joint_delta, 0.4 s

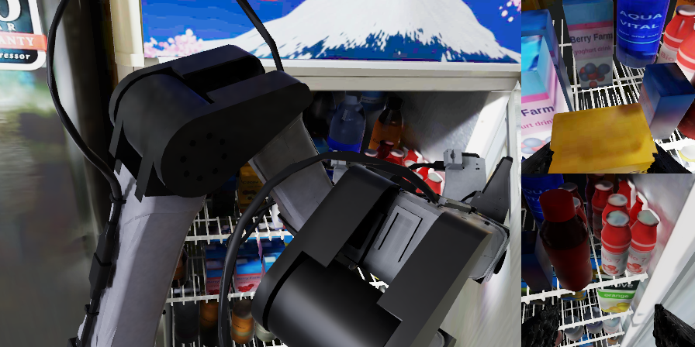R joints -56 45 16 -3 -38 -22, 227 -313 119, 88 -22 -43, -24 -97 1, 59. L joints -65 107 50 23 -49 -25, 296 -180 86, 91 -18 -38, -21 -98 -4, 44. Camera -259 78 529, 81 -20 -55, -18 -98 8

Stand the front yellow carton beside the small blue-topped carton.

R497497503473478486501 L498502502509481488494
